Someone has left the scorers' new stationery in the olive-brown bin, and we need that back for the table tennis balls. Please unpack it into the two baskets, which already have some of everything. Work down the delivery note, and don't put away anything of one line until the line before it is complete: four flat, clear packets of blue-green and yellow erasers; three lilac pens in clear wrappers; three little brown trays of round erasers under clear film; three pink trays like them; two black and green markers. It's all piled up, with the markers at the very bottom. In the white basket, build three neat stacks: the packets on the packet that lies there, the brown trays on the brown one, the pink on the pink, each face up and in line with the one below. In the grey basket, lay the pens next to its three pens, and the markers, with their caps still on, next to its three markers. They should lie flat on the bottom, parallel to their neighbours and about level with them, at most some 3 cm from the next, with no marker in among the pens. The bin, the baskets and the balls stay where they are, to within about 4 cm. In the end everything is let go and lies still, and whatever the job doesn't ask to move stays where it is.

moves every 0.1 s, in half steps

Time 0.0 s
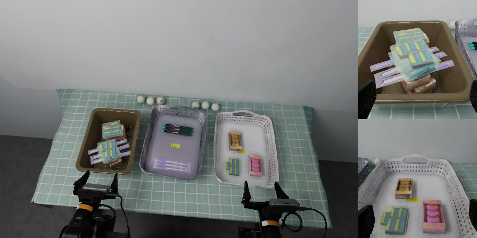C561 R576707300505525597600495497100 L431709309508533594600498493100

L496498500489502513500
L492498498478504527500
L488492503457514545500
L484486507443524558500
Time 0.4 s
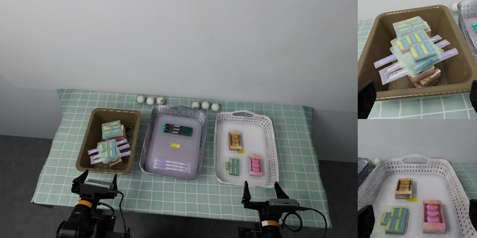C561 R576707300505525597600495497100 L430709309505549587598512488100

L486494507441526552500
L491494511454530537500
L497494512473526518500
L502486526465540516500
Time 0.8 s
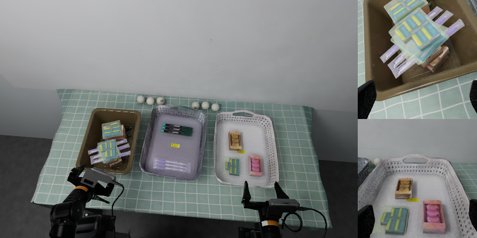C561 R576707300505525597600495497100 L427708310502571571591528470100

L505474550459564515500
L500470566455580513500
L485478579466588500500
L479486585477590485500
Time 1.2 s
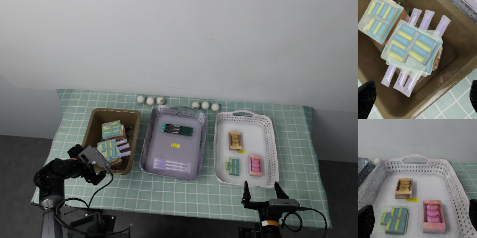C561 R576707300505525597600495497100 L425705322521586546567522429100

L477494576491576479500
L478496561501562476500
L490496535503536482500
L501496516503518488500
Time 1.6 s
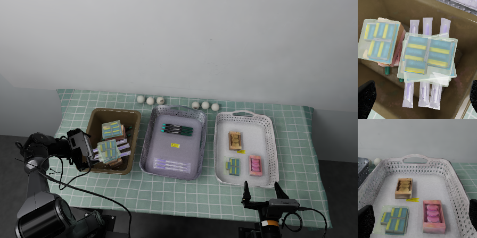C561 R576707300505525597600495497100 L421706331541584534544514411100

L506494504502506492500
L508494502502502494500
L508496502500500494500
L508496504500500494500
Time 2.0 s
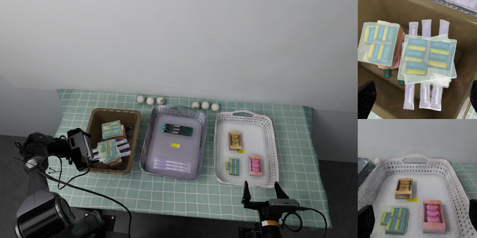C561 R576707300505525597600495497100 L421706331543584534543514411100

L506496502
L504498502
hold
hold
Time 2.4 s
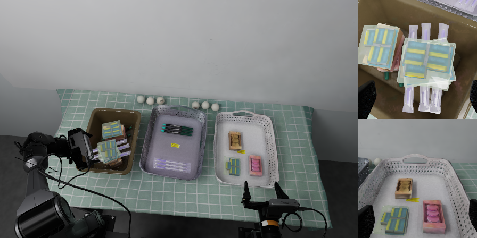C561 R576707300505525597600495497100 L422705331545583533543513411100

hold
L517506509498510500500
L533512518498520502500
L541530521488526503500
L541544520478526505500
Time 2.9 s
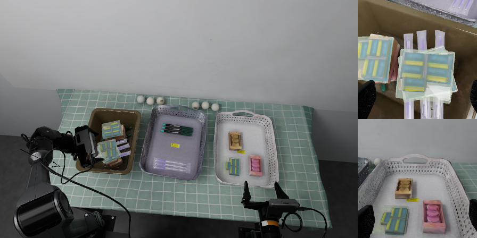C561 R576707300505525597600495497100 L427708334548584526534509406100

L531552514478518505500
L520552507482508507500
L510544503488502507500
L506540506492500506500
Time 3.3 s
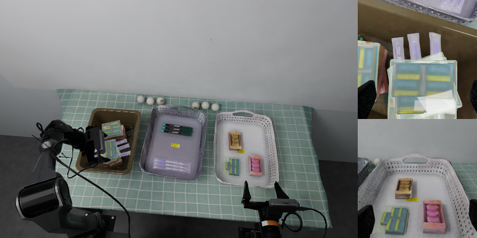C561 R576707300505525597600495497100 L431715336549586515529500404100

L502528502494500504500
L500520498
L498512496
L498510496
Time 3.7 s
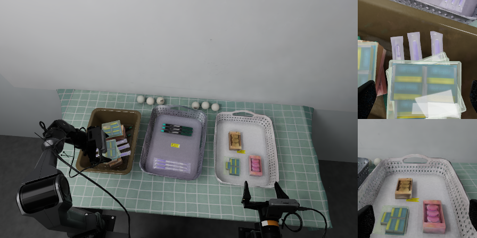C561 R576707300505525597600495497100 L432717336549586513529498404100

L498510496
L498510496
L498508496
L498506498
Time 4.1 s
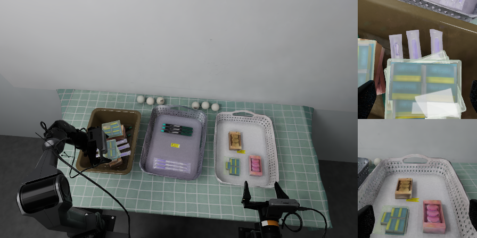C561 R576707300505525597600495497100 L432718336548587513529498404100

hold
hold
hold
hold
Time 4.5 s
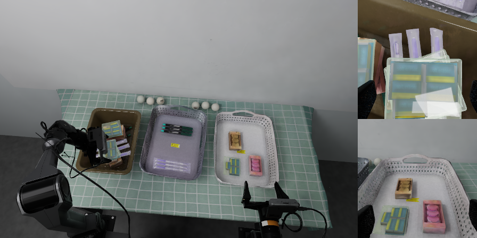C561 R576707300505525597600495497100 L431718336547587513528499404100

L500500500500500500463
L500500500500500500463
L500500498500500500477
L500500500500500500488
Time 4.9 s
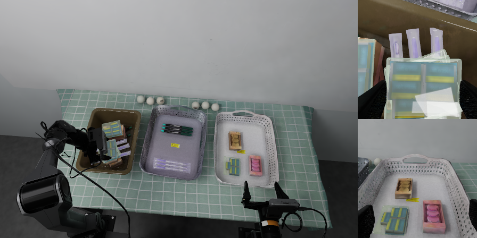C561 R576707300505525597600495497100 L431718336547587513528499404076

L500500500500500500488
L500500498500500500488
L520486497500504500490
L538472496500508500490
L586468495500520502490
L624468492502532502490
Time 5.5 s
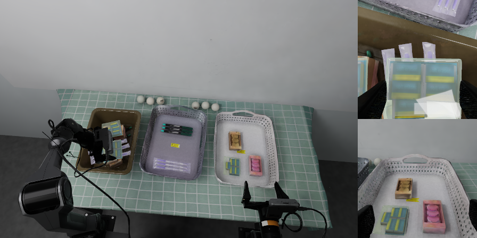C561 R576707300505525597600495497100 L440716335547588508522498402076

L652474491502538500490
L662480492502538500490
L664486496504530500490
L666492500504524500490
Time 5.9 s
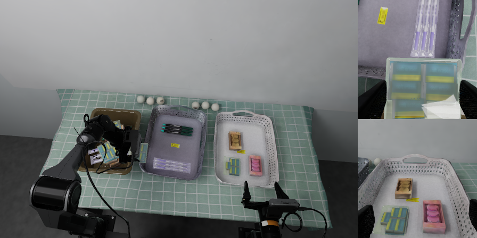C561 R576707300505525597600495497100 L467715332546589497499497400076

L666496502504516500490
L668496502504512498490
L670496502504506496490
L670496502
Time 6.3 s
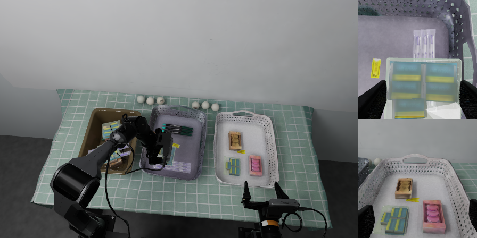C561 R576707300505525597600495497100 L494717330545589492490497401076

L670496502504498496490
L669496504504496494490
L669496504504496494490
L668496502504496494490
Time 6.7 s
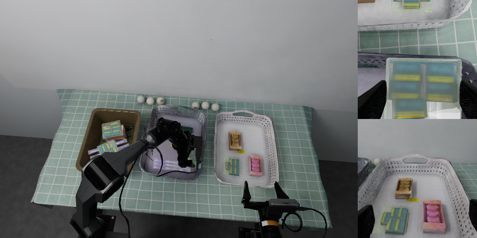C561 R576707300505525597600495497100 L522719329545589493490497401076

L664494502504496494490
L660494498502496494490
L630492498502498494490
L602492494
